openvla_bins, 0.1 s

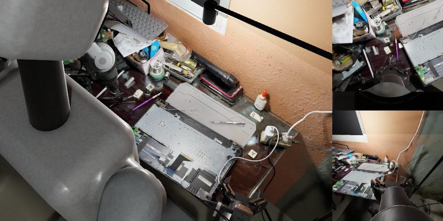R 231 212 973, 34 -33 88, 91 36 -22, 89. L -178 -39 1323, 14 44 89, 51 74 -45, 4. Camera 1147, 0 -52 -85

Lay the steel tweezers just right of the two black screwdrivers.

128 128 128 128 128 128 255 130 133 130 129 132 132 8
